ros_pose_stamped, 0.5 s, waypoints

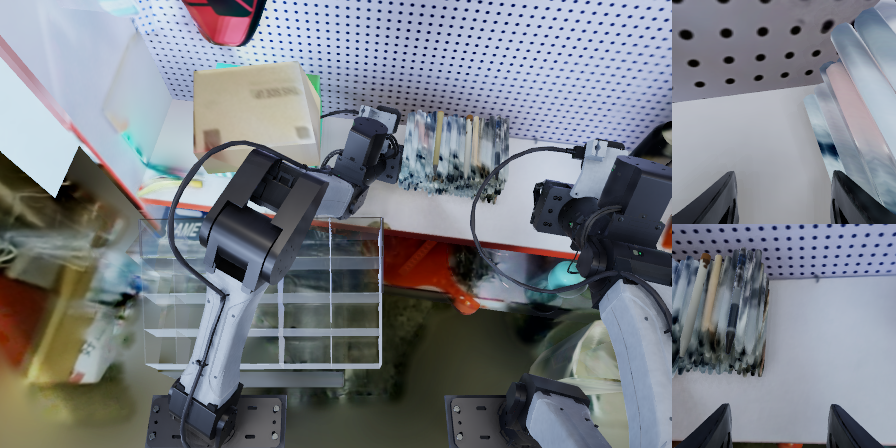R 312 -283 174, 76 -3 -65, -13 -99 -11, 47. L 501 -56 17, 73 -42 -54, -40 -90 17, 47. Camera -30 34 798, 42 1 -91, 0 -100 -2
right_pose: {position: {x: 0.3119, y: -0.2830, z: 0.1735}, orientation: {x: -0.905, y: 0.082, z: -0.418, w: 0.021}}
right_gripper: {position: 0.0472}
left_pose: {position: {x: 0.5009, y: -0.0557, z: 0.0172}, orientation: {x: 0.866, y: -0.142, z: 0.448, w: 0.170}}
left_gripper: {position: 0.0465}

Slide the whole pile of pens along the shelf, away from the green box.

right_pose: {position: {x: 0.3116, y: -0.2829, z: 0.1732}, orientation: {x: -0.907, y: 0.080, z: -0.413, w: 0.021}}
right_gripper: {position: 0.0468}
left_pose: {position: {x: 0.4667, y: -0.1250, z: 0.0010}, orientation: {x: 0.871, y: -0.173, z: 0.415, w: 0.200}}
